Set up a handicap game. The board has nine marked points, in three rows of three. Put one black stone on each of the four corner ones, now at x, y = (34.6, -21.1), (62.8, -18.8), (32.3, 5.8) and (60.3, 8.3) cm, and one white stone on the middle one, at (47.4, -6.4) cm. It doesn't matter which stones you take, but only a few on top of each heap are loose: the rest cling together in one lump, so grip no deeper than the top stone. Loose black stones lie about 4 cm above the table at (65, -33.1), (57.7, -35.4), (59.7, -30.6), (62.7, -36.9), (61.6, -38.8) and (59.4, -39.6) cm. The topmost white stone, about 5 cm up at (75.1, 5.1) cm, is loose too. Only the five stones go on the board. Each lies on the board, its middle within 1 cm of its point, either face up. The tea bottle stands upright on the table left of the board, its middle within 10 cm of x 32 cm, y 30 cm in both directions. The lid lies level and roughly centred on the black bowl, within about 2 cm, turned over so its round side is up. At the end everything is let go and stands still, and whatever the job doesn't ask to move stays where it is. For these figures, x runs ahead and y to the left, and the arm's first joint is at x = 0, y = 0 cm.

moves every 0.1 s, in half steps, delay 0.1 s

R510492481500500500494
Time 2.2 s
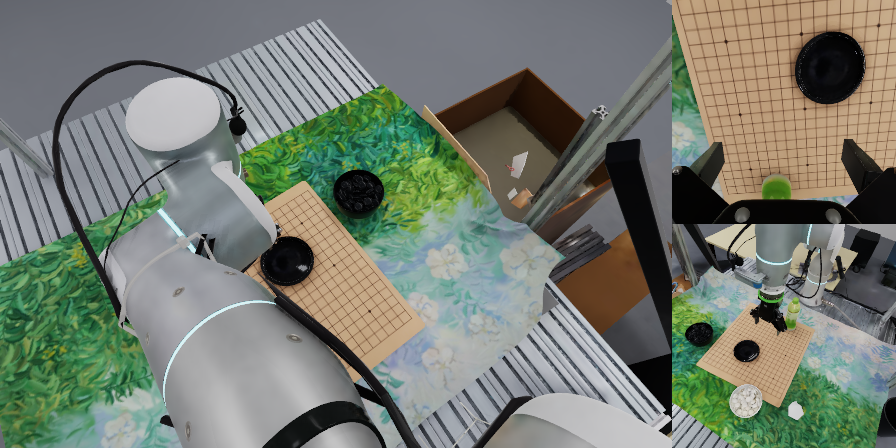C563 R454702325501600502414501449096e516556228

R520484462500500500494
R537470425498500501482
R551460401498500501487
R558460389501500502488
R557464384
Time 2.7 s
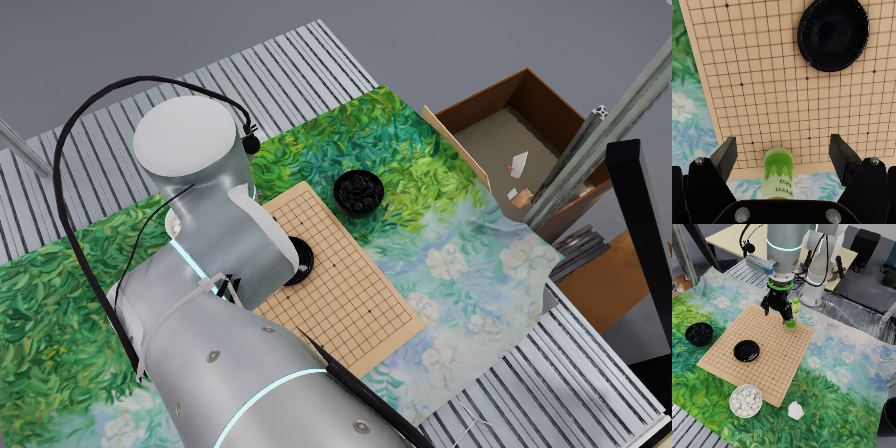C563 R462696310501600500414501449078e527556215

R557476384
R556486390
R553496398501498502488
R552502403501498502488
R539502430503500501488
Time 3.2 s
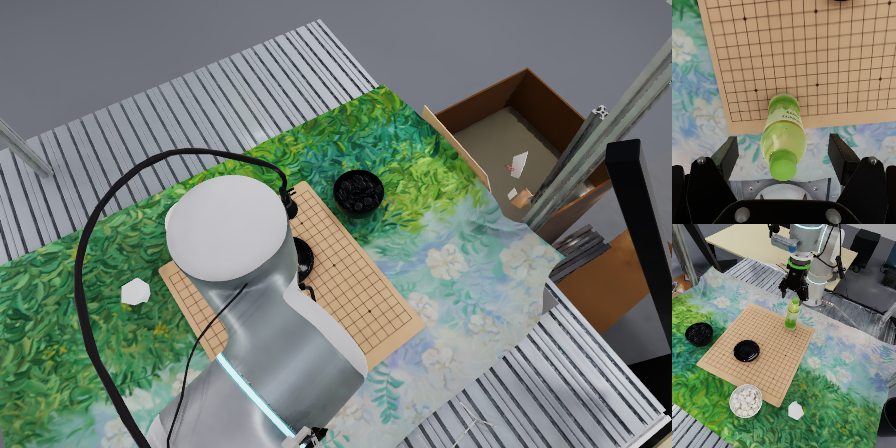C563 R476693283500600499414500449072e549563189

R527502453e532538434
R513500477e508520461
R509500495
hold
hold
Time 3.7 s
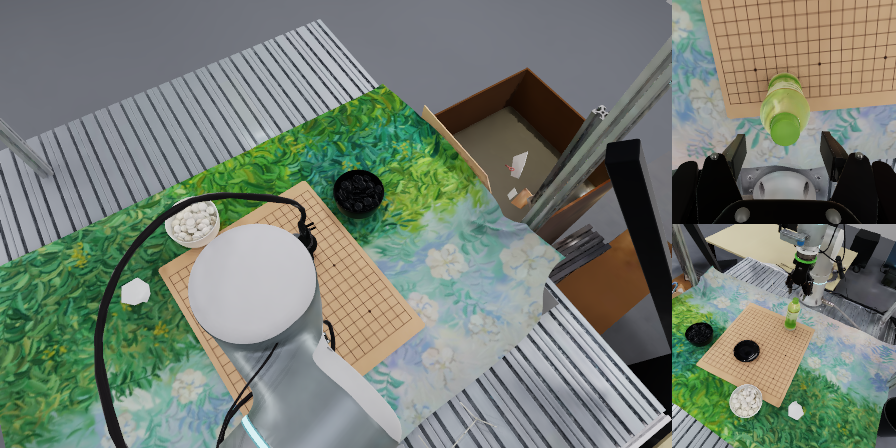C563 R480693275500600501414500449066e556570178

hold
R501518497
R502536499
R506546494
R509546491
R506528494496500497460e475488500
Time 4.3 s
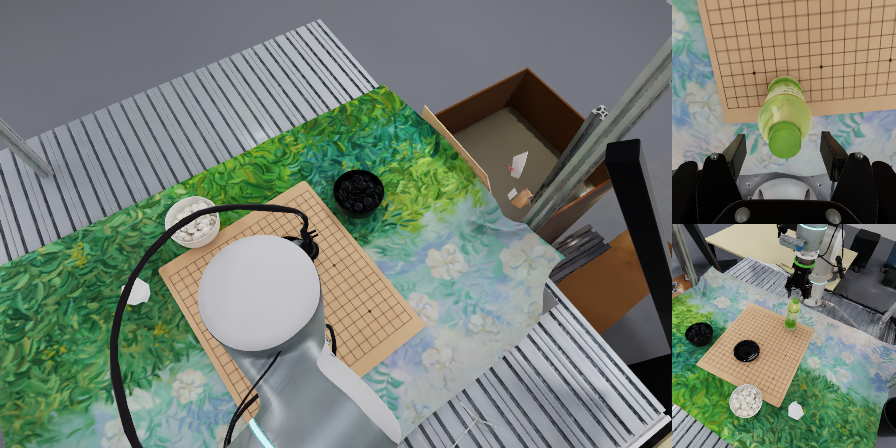C563 R480698275499600501414500449066e555569178

R504512495497500499460e474492494
R502500504502500499460
R497496504502500499460
R496496502500500500468
R497496504500500500468
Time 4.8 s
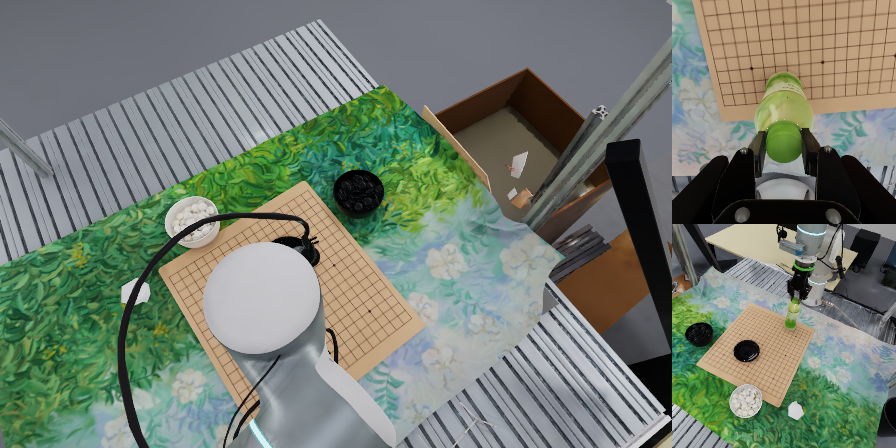C563 R481701274500600500414500448032e552568178

R497498504500500500468
R497498504
hold
hold
hold
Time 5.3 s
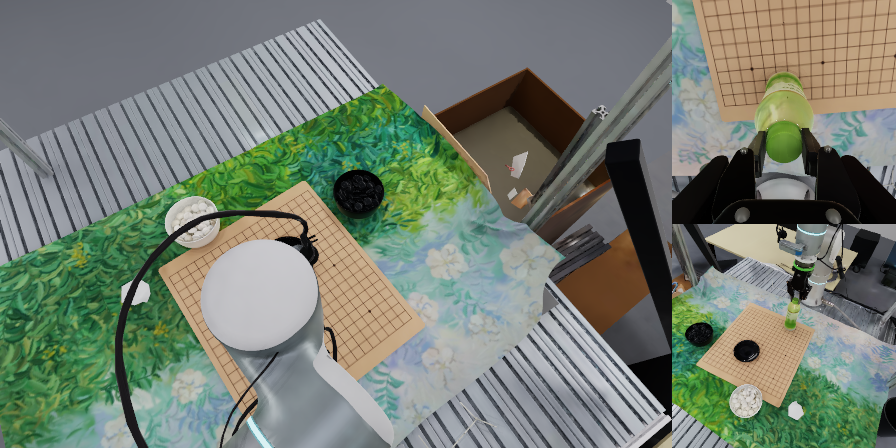C563 R481701274500600500414500448032e552568178

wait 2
R500480500
R500460500
R469440494
R441430484
R404452466e495496507
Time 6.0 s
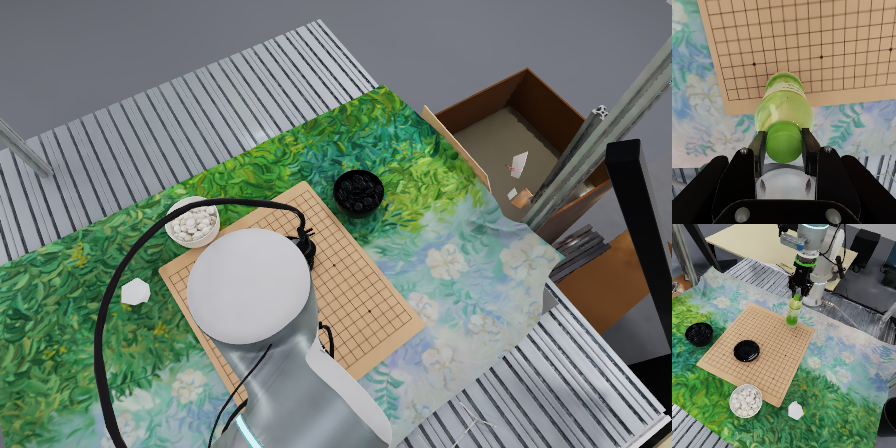C563 R479694273501600498413500450032e552568178

R379476454504496503490e483482527
R378496444502494499490
R380502438501492497490
R376504436499492498490
R375504434499492498490
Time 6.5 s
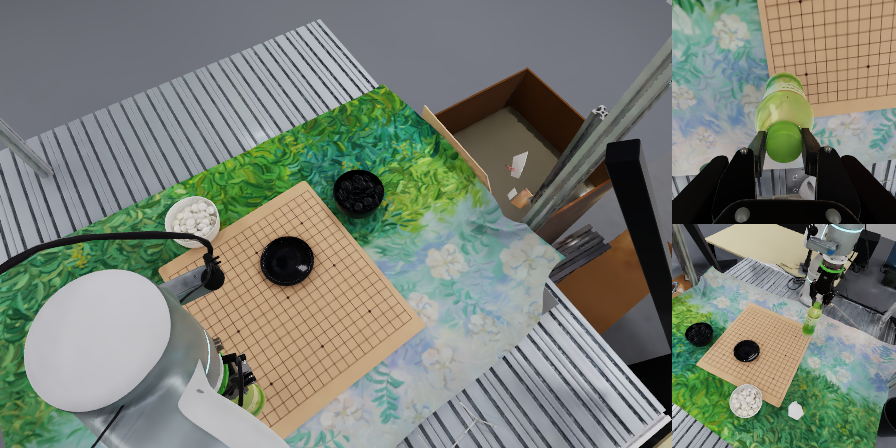C563 R452689262499600501412500452032e548564186

R377504433499492498490
R377504430497490499490
R377506430497492499490
R379508429497494499490
R407534439497492499490
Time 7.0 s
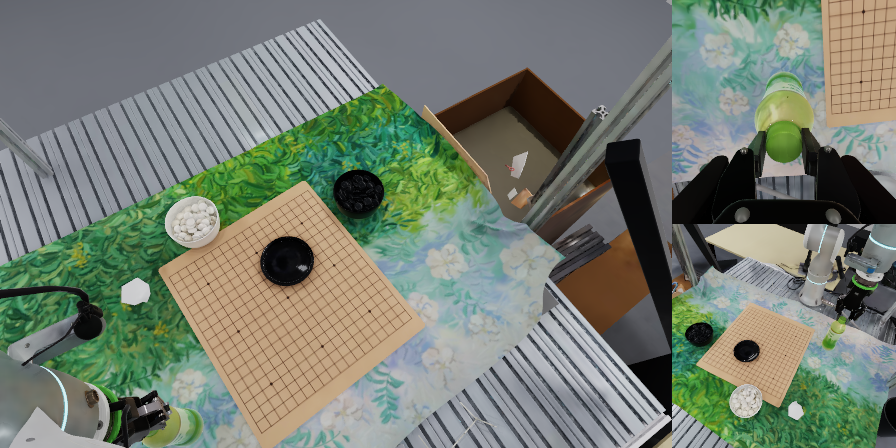C563 R422689250500600502413500451032e535557204

R436558451497492499490
R480562468495496496490
R505556477495496496490
R510540490
R510532492
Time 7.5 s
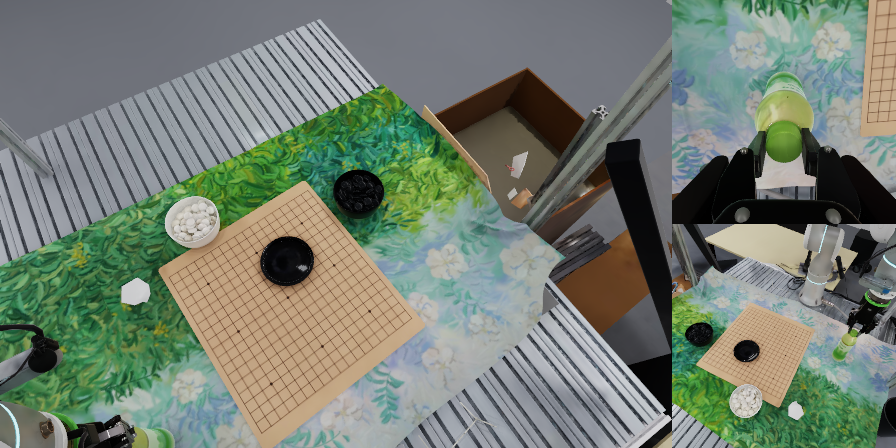C563 R410698244499600500414499449032e524555217

R507520492
R507510492
R503504494501500497528
R503502494501500497528
R502502492499498498528
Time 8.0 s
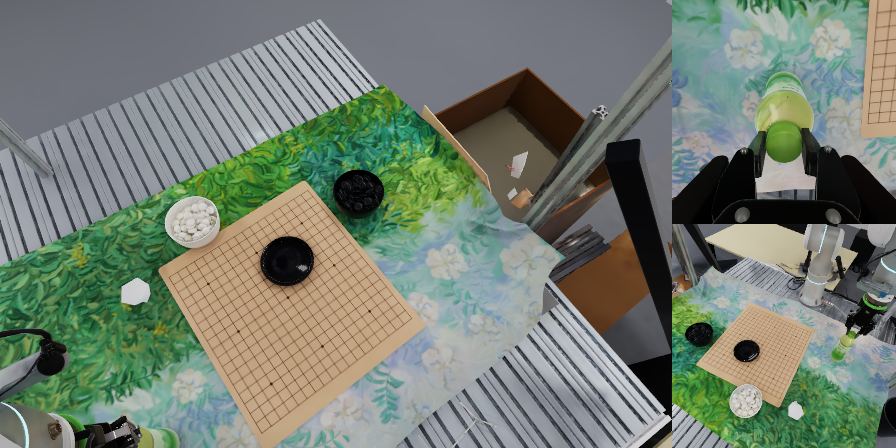C563 R411701244500600501414500449035e522555219

R501500493500498500522
R504502495500500500507
R504502498
R504504500
R504502498
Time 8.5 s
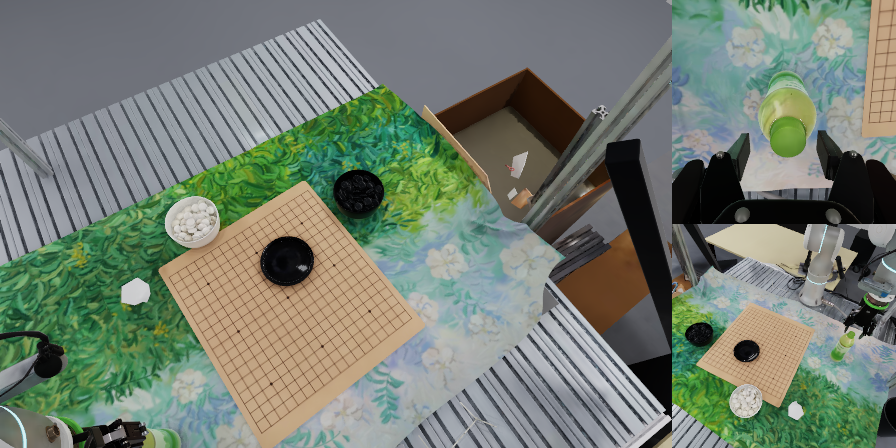C563 R411701243499600500414500449060e522555219

hold
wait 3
R500480500
R500458500
R509442529501490502500
R523436558500482504500
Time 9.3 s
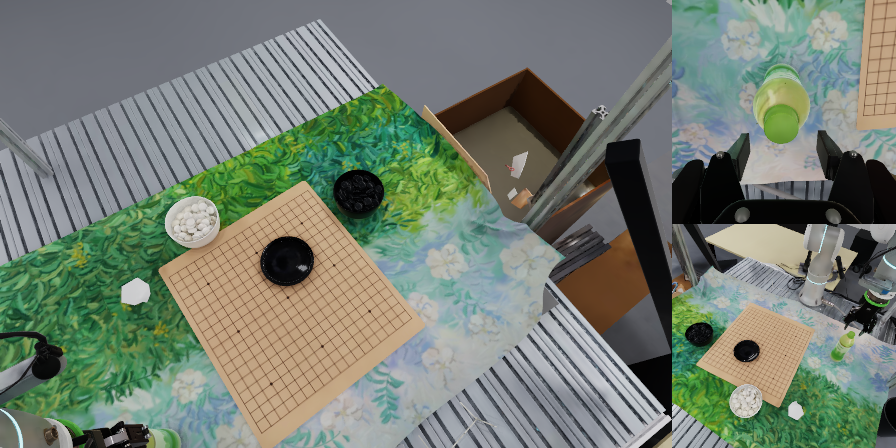C563 R414698242501600500416501446060e524555216

R549470594500482504500
R566502617500478504500
R587528621500478500494
R593534620499478498494
R591532616497476499494
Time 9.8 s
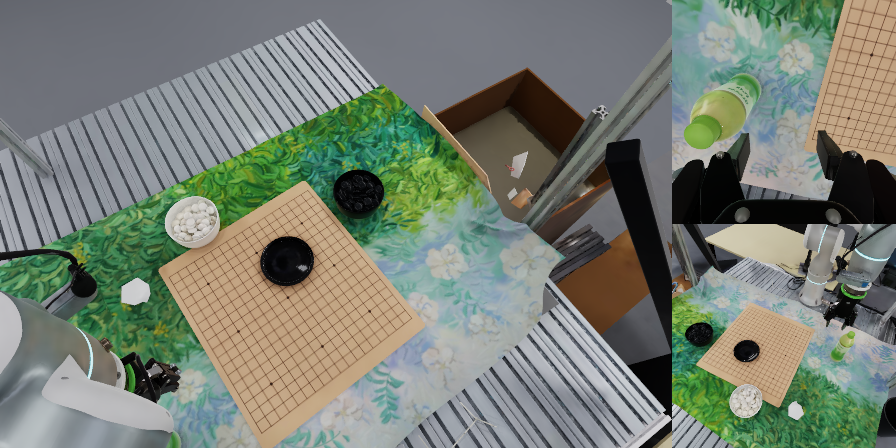C563 R426695263499600499435499424057e530556209

R589532616497478499500
R590534615497478499500
R592536614497476499500
R594536613497478499493
R593536611497478499493
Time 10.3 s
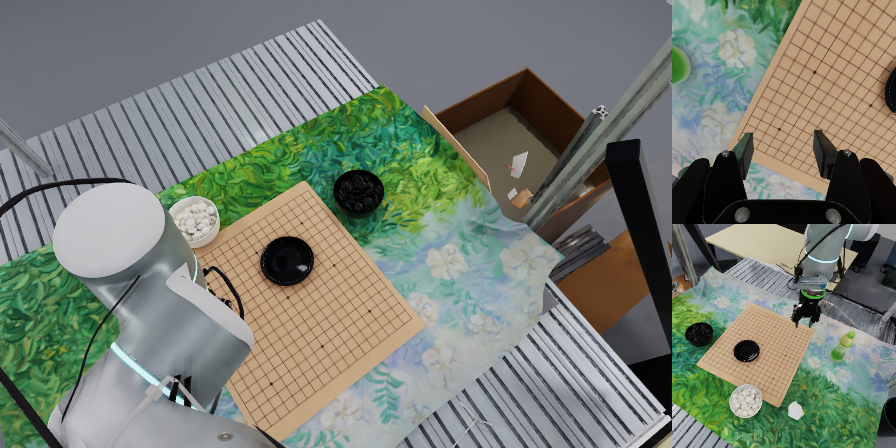C563 R446702290499600498461498408054e526555213

R593536611496478497493
R591534612497478499500
R586532615497476499500
R590534615497476499500
R589534616497476499493
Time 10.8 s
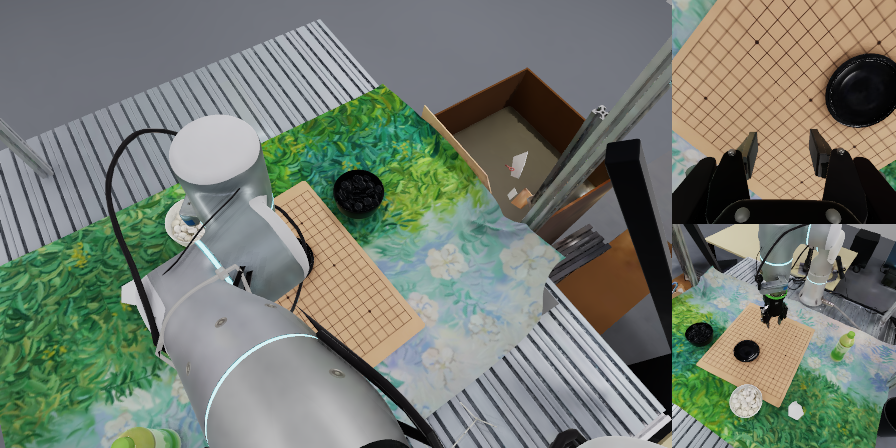C563 R466710315501600497490497401047e520556226

R590534615497478499493
R589534616498476501493
R591534616498476501500
R593534616497476499500
R593534616497474499500
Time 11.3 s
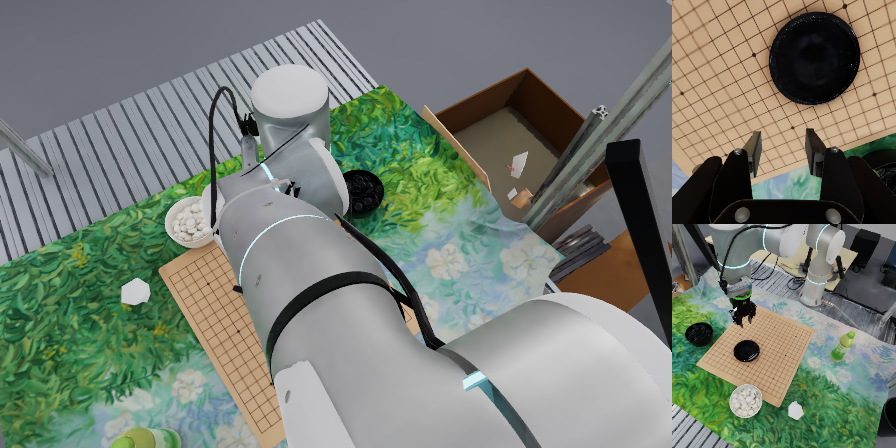C563 R486718341502600495520495402040e515560246

R589534617498474501500
R591534616500476500500
R594534617499476498500
R592536614497474499500e505560593
R582538608500476500500
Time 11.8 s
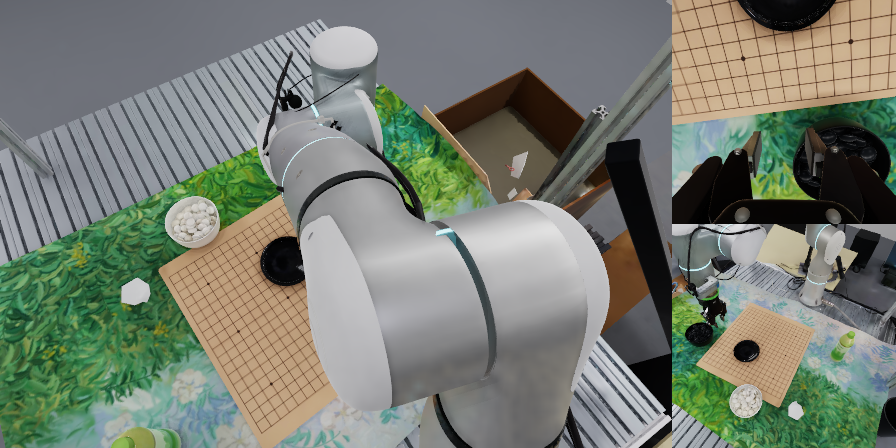C563 R505725367503600494548493413040e515570267

R577538599500480500500
R551542559499490498489
R530544534500500500489
R510530510500498500489
R506514503
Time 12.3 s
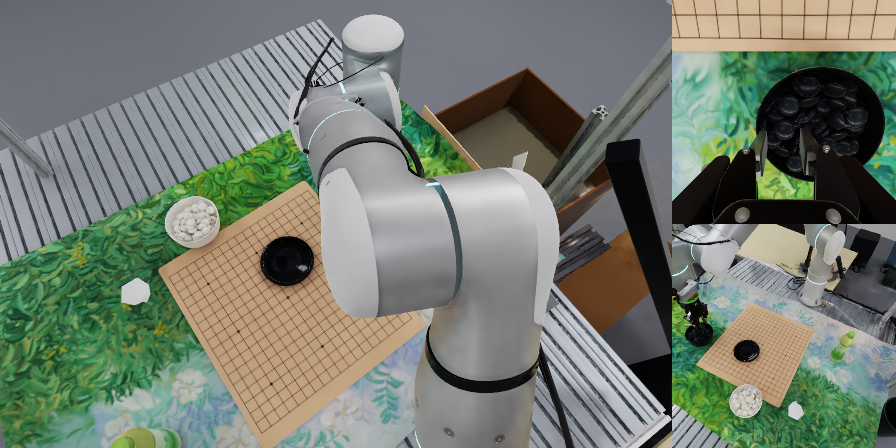C563 R517734382504600494559493420029e516581281

R505502502
R505500502
R505500502
R505500502
R505500502
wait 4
R502516499
R501530497
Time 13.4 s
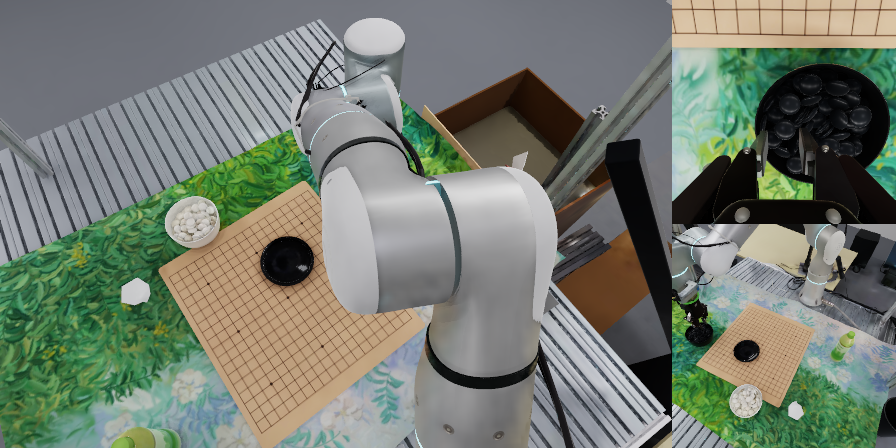C563 R517735383504600495559493420029e517582282

R502540492
R501542490
R501532493
R502524495
R500514496498500501493
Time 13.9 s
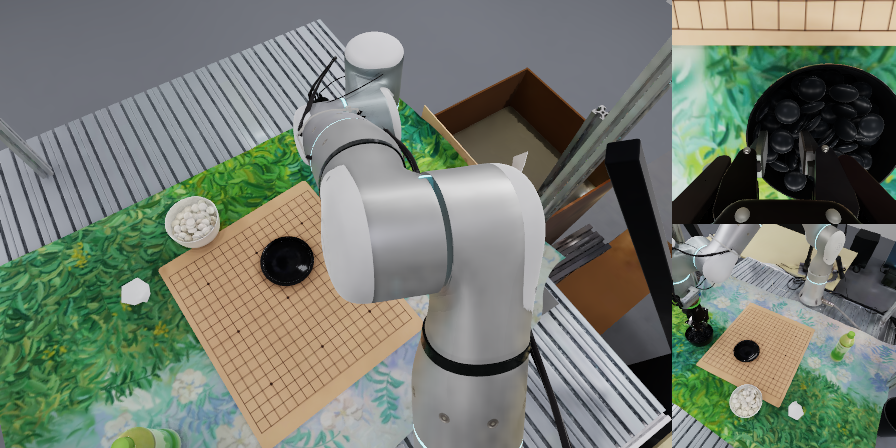C563 R518742383504600495559493420029e516584284

R500506496498500501493
R499502498500502500471
R496500502500502500477
R497500499500500500478
R497500499500500500480
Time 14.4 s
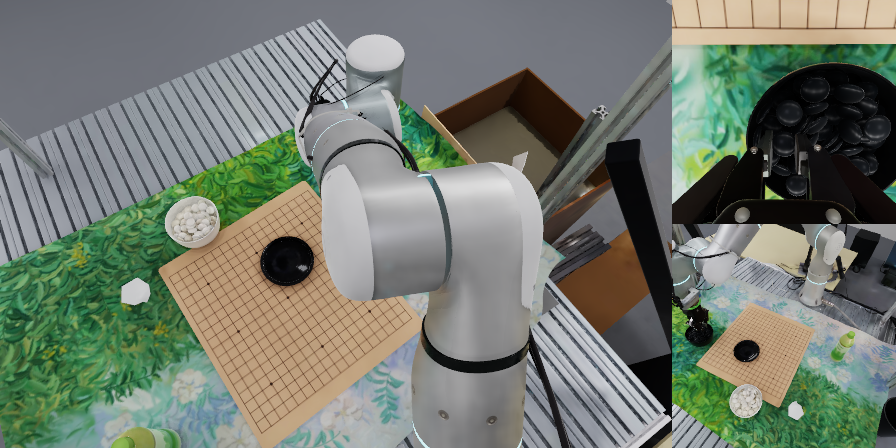C563 R518743383504600494559493419019e516585285

R497500499500500500480
R497502499500500500480
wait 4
R500496500
R500494500
R499490503
R499484503
R498476505
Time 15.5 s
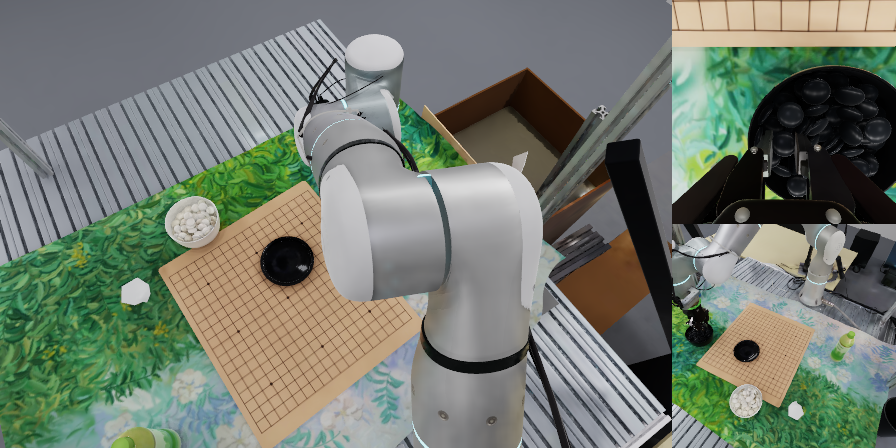C563 R518743382504600494559493420019e516585285

R498468508
R498458508
R498452505
R485458501
R472464495
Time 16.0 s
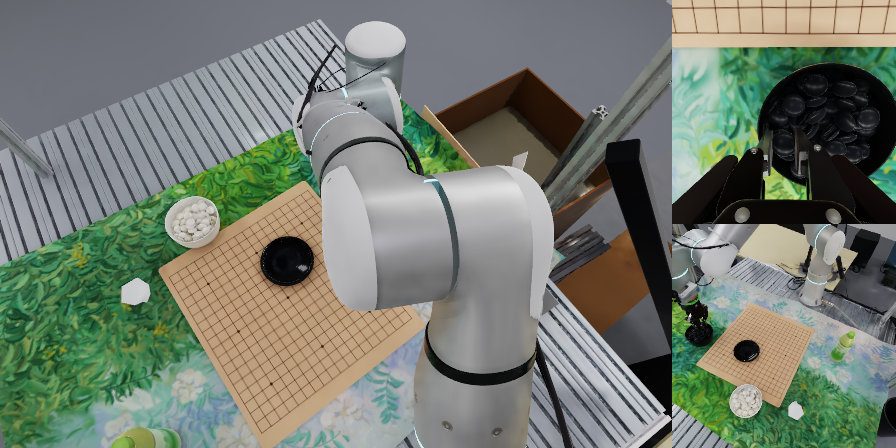C563 R518736382504600494559492419019e516582282

R433482469
R399498448
R374508432
R367508427497494499490
R368508426497494499490
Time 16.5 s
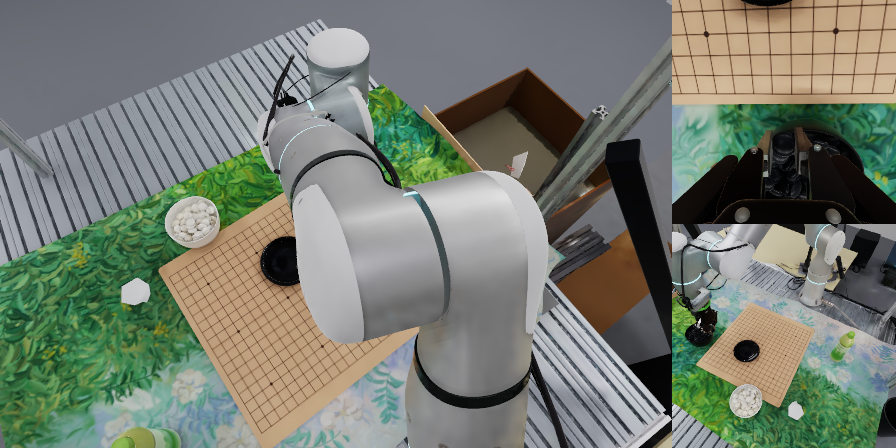C563 R499734374504600494557493418019e511577276

R368508429500494500490
R369508428500494500490
R370508425498494501490
R369506428498494501490
R368506429500494500490
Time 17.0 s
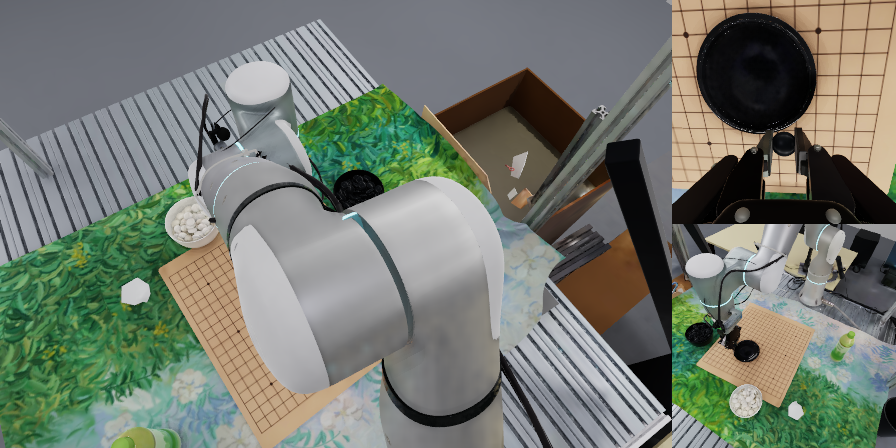C563 R469736358504600494557493418019e502573270

R368508429500494500490
R368508426500492500490
R369508428500494500490
R368510426
R378522432498494501490
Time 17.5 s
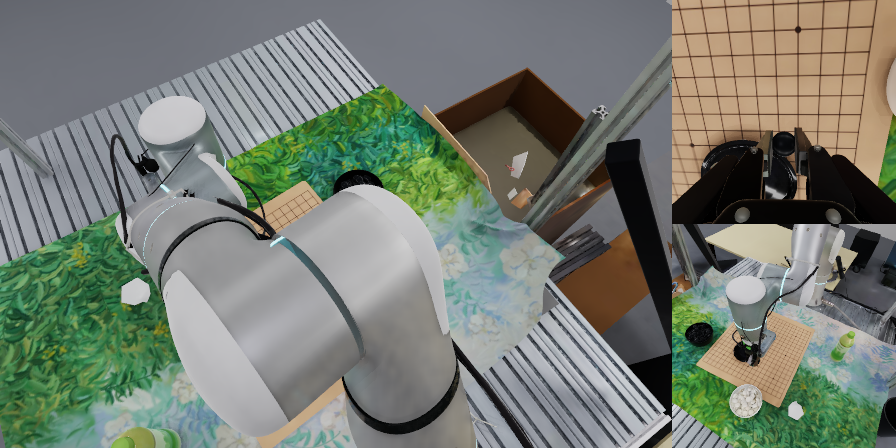C563 R439738341504600494556493418019e492574266

R386532442501494502490
R430548463
R467560477497494499490
R495550491
R500536500
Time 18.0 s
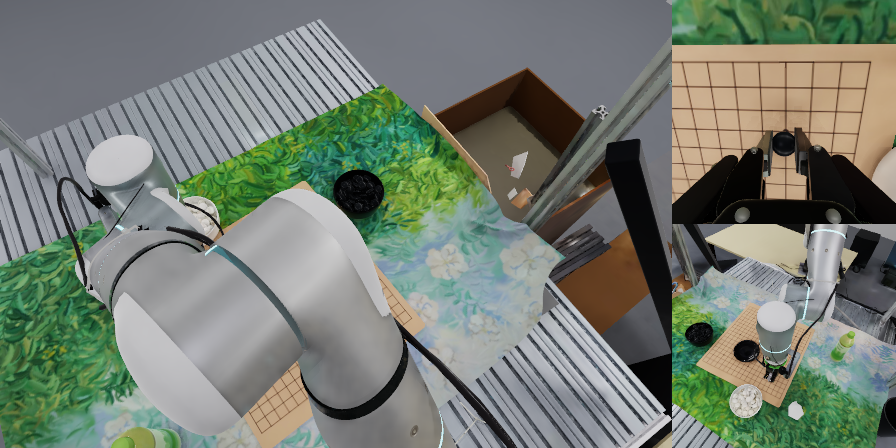C563 R421747331504600494559493419019e483578267

R497514504502500499515
R497504504502500499515
R498500501500498500515e507500505
R499500503500498500509e507500505
hold
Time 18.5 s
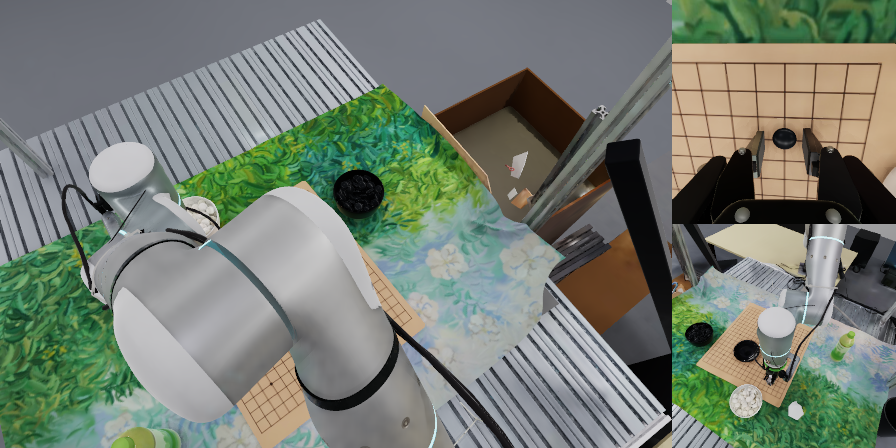C563 R421750332505600494559493420035e481580269

hold
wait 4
R500478500
R502458499
R522440524
R547434545
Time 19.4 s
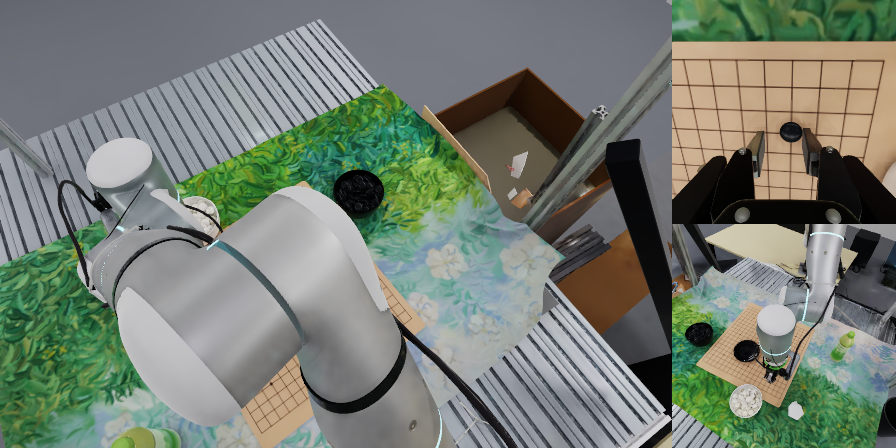C563 R422746331506600493560491420034e484578269

R583452568
R602470581
R619482583501506502500
R621486584501506502500
R620484585502506499500
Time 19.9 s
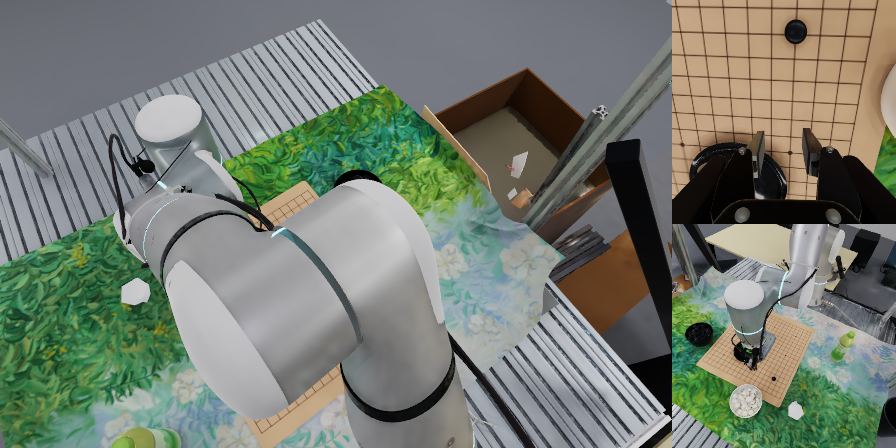C563 R443738346504600494561492421034e494575269

R617484584502506499500
R615484585
R620486585
R621488584
R619488583
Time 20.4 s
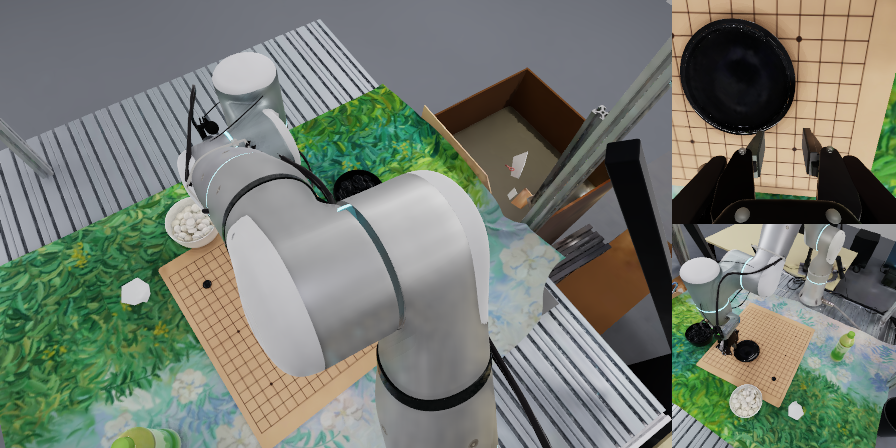C563 R470735365504600494561492421034e503576274

R619488583
R618486586
R620486585
R618486586
R609492577
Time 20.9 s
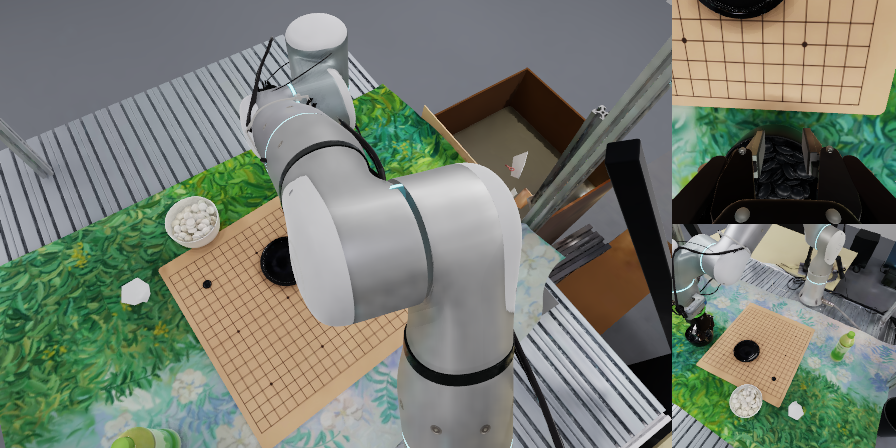C563 R497732383504600493561492421034e511582281

R598498571
R562518546501504502494
R532534526501504502494
R510528506500500500494
R502514499
